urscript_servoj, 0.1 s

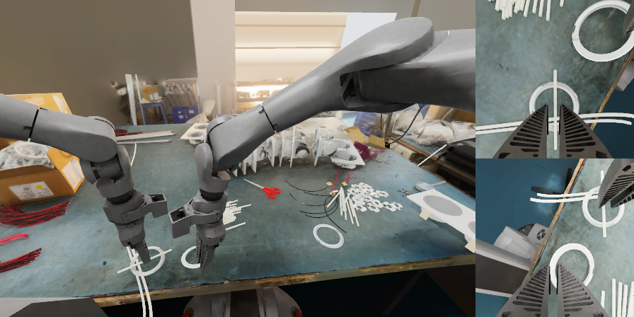R joints 20 -4 -120 -101 62 -40 34, 96 124 48, -10 17 -98, 87 50 0, 13. L joints -38 60 148 -120 -78 57 -10, 126 304 30, 0 0 -100, -85 -52 0, 21. Base. Camera -236 23 587, 86 -1 -50, -1 -100 0
servoj([0.3537, -0.0683, -2.0918, -1.7599, 1.0738, -0.6931, 0.5900]) # right
rq_move(228) # right
servoj([-0.6683, 1.0540, 2.5838, -2.1030, -1.3639, 0.9945, -0.1673]) # left
rq_move(210) # left
set_base([0.000, 0.000, 0.0000])

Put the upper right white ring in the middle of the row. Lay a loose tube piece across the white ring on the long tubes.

servoj([0.3450, -0.0649, -2.0969, -1.7535, 1.0693, -0.6898, 0.5857]) # right
rq_move(255) # right
servoj([-0.6689, 1.0534, 2.5848, -2.1030, -1.3639, 0.9935, -0.1673]) # left
rq_move(206) # left
